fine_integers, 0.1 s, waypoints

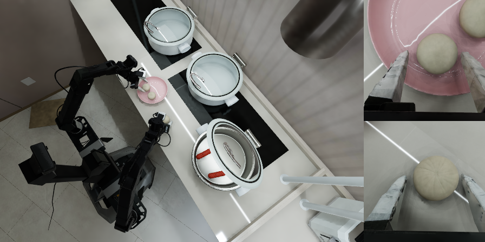R 486 -13 14, 63 42 -65, 55 -83 0, 72. L 518 244 33, 41 -40 -82, -71 -70 -1, 65. Camera 371 -336 1009, 19 24 -95, 79 -61 0
48602,-1271,1443,-25459,-7702,-11672,7204,51785,24383,3331,25852,-10912,8158,6544

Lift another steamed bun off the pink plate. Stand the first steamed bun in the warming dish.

49100,-1182,1294,-25368,-7626,-11808,3458,51933,24246,2715,25926,-10806,8048,3506
